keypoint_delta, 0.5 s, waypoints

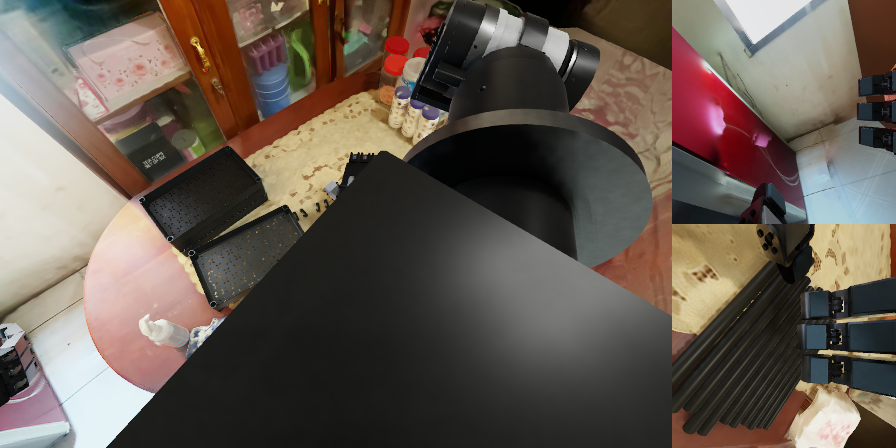R 70 845 572, 20 97 13, -77 24 -59, 16, tips -113 -71 126, -92 -90 122, -68 -107 122, -46 -126 115. L -754 719 -3, -95 32 6, 11 14 98, 114, tips -111 41 144, -162 175 129, -136 197 129, -109 215 122. Base. Head -52 62. Camera 907, 0 88 47, 100 0 0

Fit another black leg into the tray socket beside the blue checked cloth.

R500529505502497504509497509t500500500i500500500m500499501r500500500 L500500500i500500500m500500500r500500500 B500500500 E500500
